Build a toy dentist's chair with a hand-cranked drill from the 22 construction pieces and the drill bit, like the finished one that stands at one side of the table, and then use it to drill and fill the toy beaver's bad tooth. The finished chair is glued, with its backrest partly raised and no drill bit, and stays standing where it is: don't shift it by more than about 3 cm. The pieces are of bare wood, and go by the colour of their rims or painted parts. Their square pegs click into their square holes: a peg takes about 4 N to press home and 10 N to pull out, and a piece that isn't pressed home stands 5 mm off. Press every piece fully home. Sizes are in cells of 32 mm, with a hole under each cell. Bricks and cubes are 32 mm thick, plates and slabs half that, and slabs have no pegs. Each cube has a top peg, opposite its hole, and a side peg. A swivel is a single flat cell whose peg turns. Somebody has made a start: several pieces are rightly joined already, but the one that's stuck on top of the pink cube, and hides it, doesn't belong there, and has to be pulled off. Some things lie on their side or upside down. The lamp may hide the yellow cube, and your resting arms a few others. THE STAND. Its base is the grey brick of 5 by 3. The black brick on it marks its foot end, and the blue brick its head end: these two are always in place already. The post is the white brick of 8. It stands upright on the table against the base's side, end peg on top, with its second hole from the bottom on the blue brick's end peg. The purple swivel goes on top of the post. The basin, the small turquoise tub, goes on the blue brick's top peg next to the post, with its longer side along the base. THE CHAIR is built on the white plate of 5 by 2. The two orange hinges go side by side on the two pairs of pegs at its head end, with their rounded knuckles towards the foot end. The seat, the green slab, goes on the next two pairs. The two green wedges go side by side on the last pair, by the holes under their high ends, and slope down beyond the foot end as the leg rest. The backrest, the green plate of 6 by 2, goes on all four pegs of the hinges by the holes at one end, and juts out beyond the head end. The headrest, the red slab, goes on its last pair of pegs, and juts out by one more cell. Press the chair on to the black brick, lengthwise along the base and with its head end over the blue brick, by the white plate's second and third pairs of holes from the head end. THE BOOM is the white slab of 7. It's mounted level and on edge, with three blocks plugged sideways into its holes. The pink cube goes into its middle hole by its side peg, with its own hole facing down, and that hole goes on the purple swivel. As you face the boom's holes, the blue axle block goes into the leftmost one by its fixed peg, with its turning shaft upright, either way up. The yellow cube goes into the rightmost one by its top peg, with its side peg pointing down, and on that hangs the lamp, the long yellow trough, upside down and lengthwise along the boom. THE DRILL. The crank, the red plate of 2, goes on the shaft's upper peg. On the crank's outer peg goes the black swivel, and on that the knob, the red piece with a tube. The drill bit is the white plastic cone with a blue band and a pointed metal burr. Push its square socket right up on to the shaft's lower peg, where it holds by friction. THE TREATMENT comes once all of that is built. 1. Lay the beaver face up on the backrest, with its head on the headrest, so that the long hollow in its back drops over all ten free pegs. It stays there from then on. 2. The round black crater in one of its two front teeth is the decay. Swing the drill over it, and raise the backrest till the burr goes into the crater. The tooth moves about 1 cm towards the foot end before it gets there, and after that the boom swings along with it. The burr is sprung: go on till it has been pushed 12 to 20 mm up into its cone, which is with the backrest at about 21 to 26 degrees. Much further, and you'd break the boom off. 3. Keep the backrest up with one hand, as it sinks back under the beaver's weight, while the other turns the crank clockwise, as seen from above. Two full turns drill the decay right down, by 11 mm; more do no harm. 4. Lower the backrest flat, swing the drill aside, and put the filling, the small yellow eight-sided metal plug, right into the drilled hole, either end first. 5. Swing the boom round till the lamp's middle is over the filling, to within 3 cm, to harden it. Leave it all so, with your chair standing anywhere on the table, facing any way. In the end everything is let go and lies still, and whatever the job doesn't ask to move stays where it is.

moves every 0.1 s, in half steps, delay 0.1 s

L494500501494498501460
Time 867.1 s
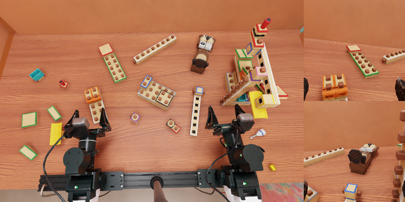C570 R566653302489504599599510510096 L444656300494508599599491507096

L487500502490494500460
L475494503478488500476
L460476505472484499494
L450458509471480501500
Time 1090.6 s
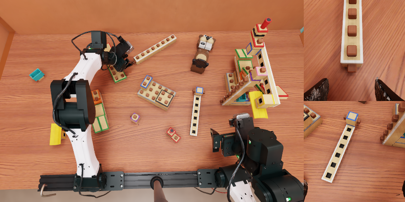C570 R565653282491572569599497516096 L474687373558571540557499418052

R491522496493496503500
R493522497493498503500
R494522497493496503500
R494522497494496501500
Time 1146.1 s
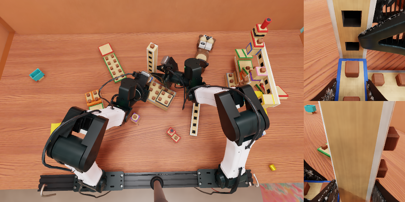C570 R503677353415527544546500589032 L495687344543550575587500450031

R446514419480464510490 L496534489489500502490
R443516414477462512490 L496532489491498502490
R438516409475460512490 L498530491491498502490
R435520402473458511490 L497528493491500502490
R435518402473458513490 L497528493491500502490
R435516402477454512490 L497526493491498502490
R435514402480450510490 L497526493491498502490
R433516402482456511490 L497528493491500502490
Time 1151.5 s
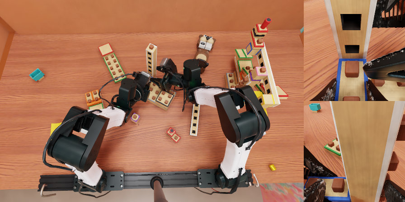C570 R502678350414530541544505590059 L495687344543549576587500450031

R503492515509504498500 L497512493
R503492515509504498500 L497512493
R503492515508504500500 L497512493
R502492513506502499500 L497512493
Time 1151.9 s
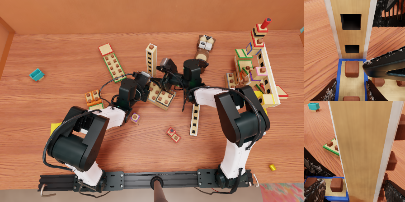C570 R502678350414530542545503589059 L495687344543549576587500450031

R500496508 L497512493
R500496508 L497510493
R500496508 L497510493
R500496508 L497510493
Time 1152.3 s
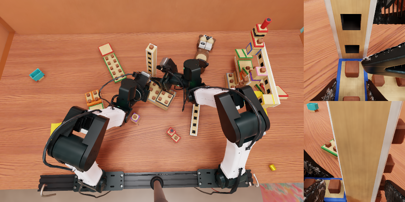C570 R502678351414529543545501589059 L495687344543549576587500451031

R500496508 L497510493
R500496508 L497510493
R500496508 L497510493
R501498506 L497510493
R501500504 L497510493
R502500502 L497510493
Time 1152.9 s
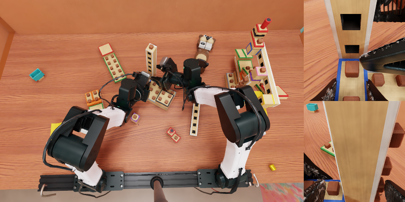C570 R502677352414529543545501589059 L495687344543549576587500451031

R502504500 L497510493
R502504500 L497510493
R502504500 L497510493
R502504500 L499496496498500500490
R502504500 L500484498
R502504500 L500484498
R502504500 L502482500
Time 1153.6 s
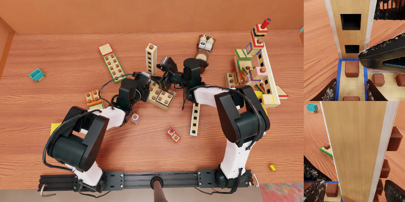C570 R502677352414529543545501589059 L495687344543550576587500451031

R502504500 L502482502502500498528
R502504500 L502482502502500498528
R502504500 L502480502504500499523
R502504500 L507474507508502500500
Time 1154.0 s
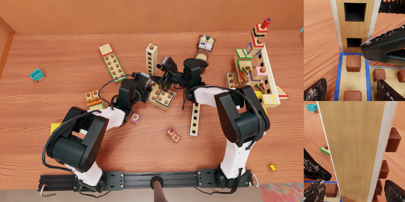C570 R502677352414529543545501589059 L495688343542552575588498452057

R500504500 L507474507508504500500
L507474507508504500500
L507474507508504500500
L507472507508504500500
